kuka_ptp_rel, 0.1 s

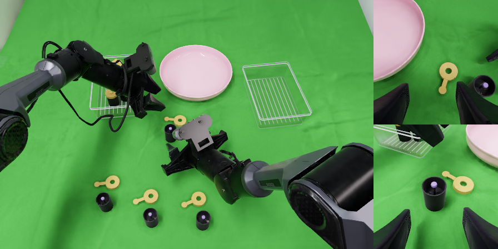R joints 38 128 -60 3 -34 -4, 419 15 36, 69 52 -50, 61 -79 0, 56. L joints -8 138 -108 -50 54 90, 513 75 81, 22 -66 -72, -96 -28 -3, 49. Camera 9 -25 688, 57 4 -82, 6 -100 0

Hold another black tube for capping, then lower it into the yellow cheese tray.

R: GRIP(56.2)
L: PTP_REL {A1 -0.07, A2 0.00, A3 -0.09, A4 0.24, A5 -0.07, A6 -0.35}
L: GRIP(49.9)
